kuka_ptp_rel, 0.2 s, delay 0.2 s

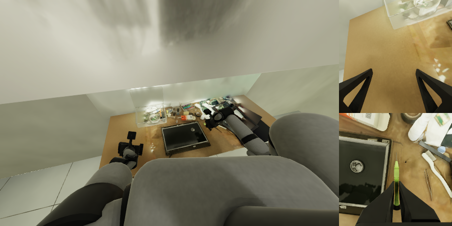R joints -2 37 -9 -109 17 73 -16, 495 -265 56, 30 10 -95, 34 -94 1, 9. L joints 55 44 18 -149 27 41 16, 344 280 79, 72 14 -68, -1 -98 -21, 89. Torso joints 678. Base. Camera 64 61 672, 69 -3 -73, -3 -100 2

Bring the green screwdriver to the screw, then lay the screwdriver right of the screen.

R: PTP_REL {A1 -3.85, A2 -1.91, A3 -2.93, A4 3.95, A5 -1.22, A6 0.35, A7 -1.23}
R: GRIP(3.6)
